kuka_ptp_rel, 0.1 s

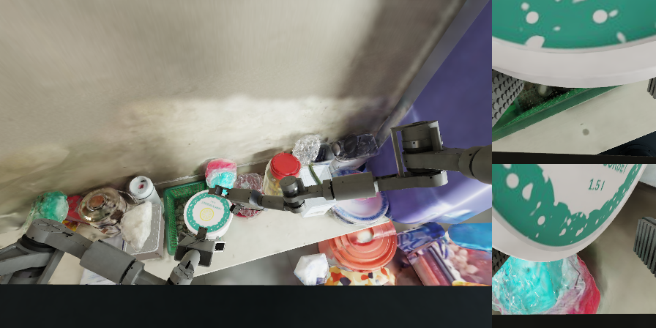R joints -44 95 7 -64 -19 18 -32, 459 97 187, 39 73 -57, -5 63 78, 79. L joints 56 97 5 -88 1 88 -105, 326 141 135, 53 2 -84, -16 -98 -13, 81. Torso joints 386. Base. Head 0 54. Camera 61 1 943, 58 0 -81, 0 -100 1

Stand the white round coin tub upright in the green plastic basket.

R: PTP_REL {A1 0.10, A2 0.23, A3 0.06, A4 0.55, A5 -0.31, A6 -0.47, A7 -0.02}
R: GRIP(80.3)
L: PTP_REL {A1 -0.35, A2 -0.19, A3 0.59, A4 -0.15, A5 -0.09, A6 0.01, A7 -0.72}
L: GRIP(80.2)
